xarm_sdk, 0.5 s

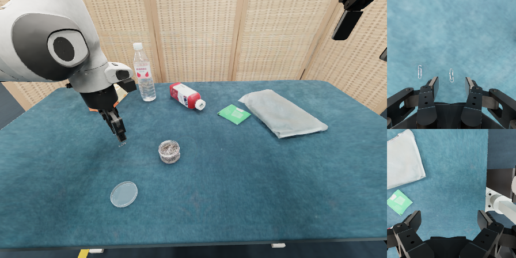R 338 -255 312, 3 0 -100, -100 4 -3, 85. L 450 212 53, 0 0 -100, -75 -66 0, 42. Camera 104 -16 368, 75 0 -66, -2 -100 -1
right.set_servo_cartesian([338.4, -254.8, 311.7, -178.1, 0.3, -92.2])
right.set_gripper_position(849)
left.set_servo_cartesian([450.4, 211.8, 53.5, 180.0, -0.3, -48.8])
left.set_gripper_position(420)

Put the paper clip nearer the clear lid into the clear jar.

left.set_servo_cartesian([452.2, 210.7, 44.5, 179.9, -0.3, -47.7])
left.set_gripper_position(421)
